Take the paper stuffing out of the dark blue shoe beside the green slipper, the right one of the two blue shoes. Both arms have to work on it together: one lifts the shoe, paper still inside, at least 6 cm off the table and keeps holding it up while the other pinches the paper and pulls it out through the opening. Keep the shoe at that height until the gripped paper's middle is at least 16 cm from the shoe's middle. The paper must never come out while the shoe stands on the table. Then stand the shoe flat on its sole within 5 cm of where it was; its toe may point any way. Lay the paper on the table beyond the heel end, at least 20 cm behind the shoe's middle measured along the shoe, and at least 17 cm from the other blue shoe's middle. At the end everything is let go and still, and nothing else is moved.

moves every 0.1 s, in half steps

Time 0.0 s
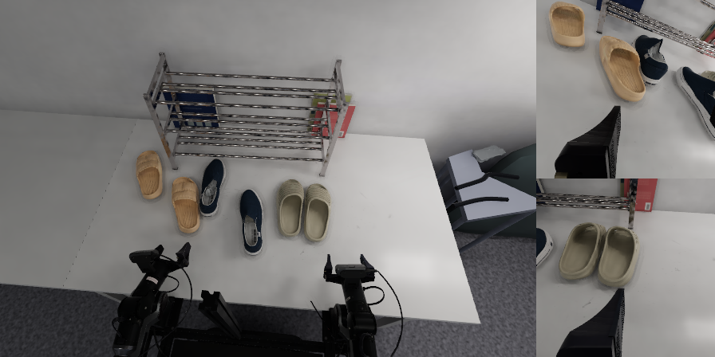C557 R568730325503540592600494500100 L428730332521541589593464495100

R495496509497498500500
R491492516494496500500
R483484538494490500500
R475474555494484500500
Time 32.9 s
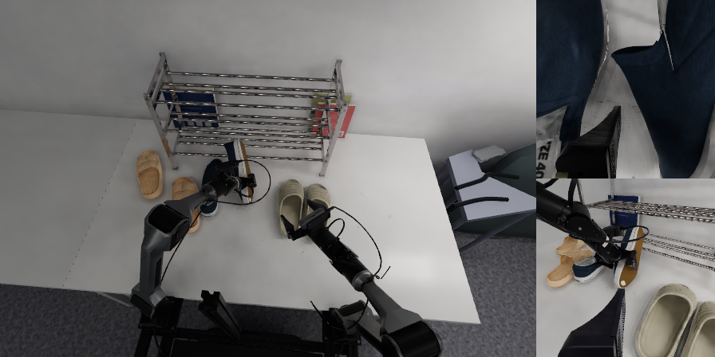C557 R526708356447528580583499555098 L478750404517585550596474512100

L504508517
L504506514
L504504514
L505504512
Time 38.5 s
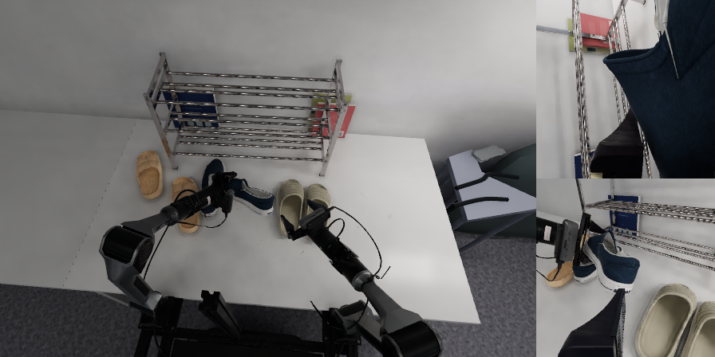C557 R526708356447528580583499555098 L474725391559542569482590460067

L525490487539530510490
L529486485539528507490
L533482484539528507490
L538470481540530506490
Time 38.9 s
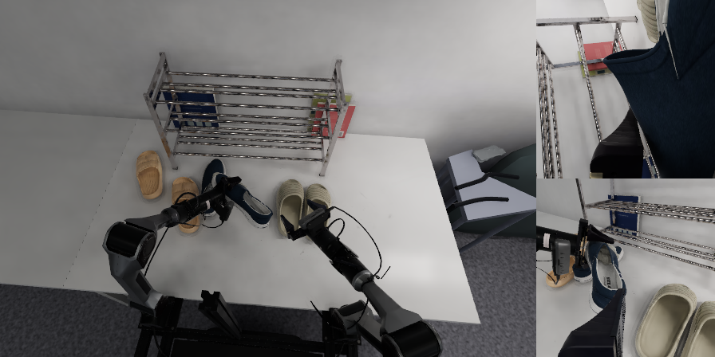C557 R526708356447528580583499555098 L477726388567534565469593483067

L540460482539530505490
L539456483533528499490
L536456486527524497490
L527462494518514495490
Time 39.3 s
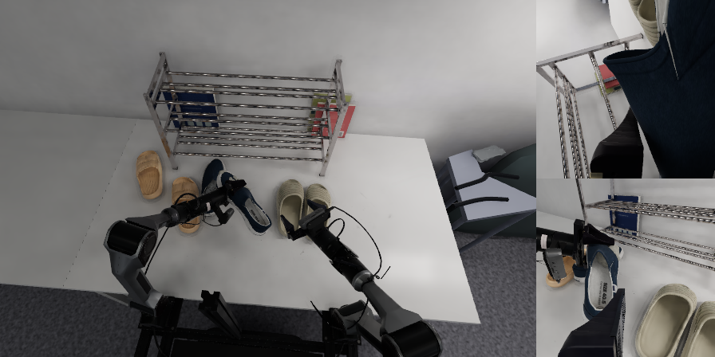C557 R526708356447528580583499555098 L481723384576528559464593503067

L519466503511506494490
L513470506507502492490
L512472508505500491490
L512472508505500491490
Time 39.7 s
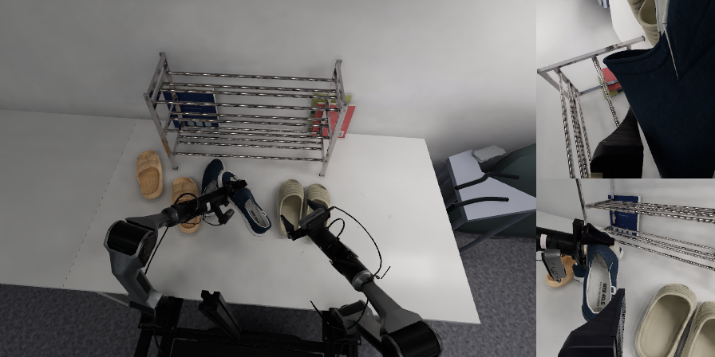C557 R526708356447528580583499555098 L482722384577527558463593506067

L513472506504500490490
L510476506502500491490
L506484505501498493490
L504492501
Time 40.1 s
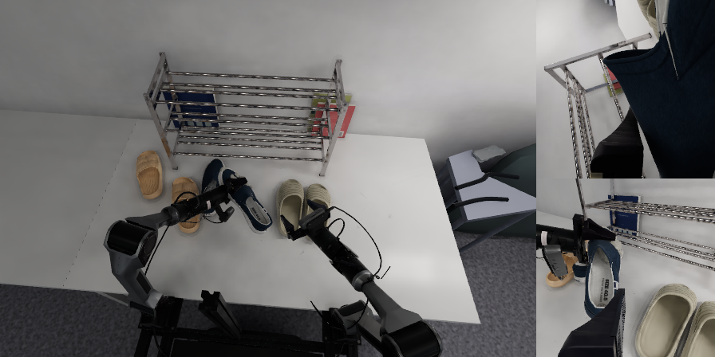C557 R526708356447528580583499555098 L482720385577523559466594508067

L504496498
L504498498
hold
hold
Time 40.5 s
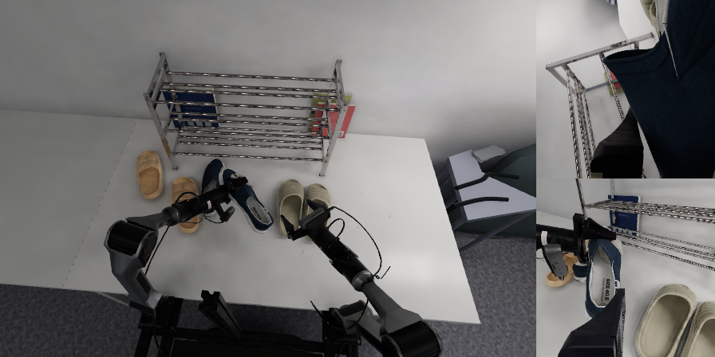C557 R526708356447528580583499555098 L483719385577523559467594507067

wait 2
L500498497505502504490
L501496496508504507490
L504490493517510515490
L506482490527514521490
L509476487536520526490
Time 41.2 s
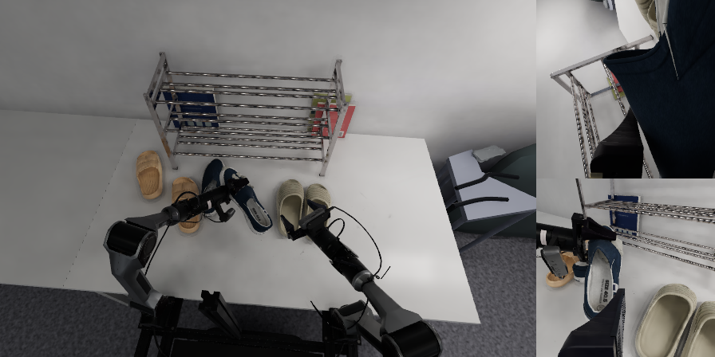C557 R526708356447528580583499555098 L484718384579522557463591516067

L508472485539520529490
L506474487540520530490
L503474487540520530490
L502476489540518533490
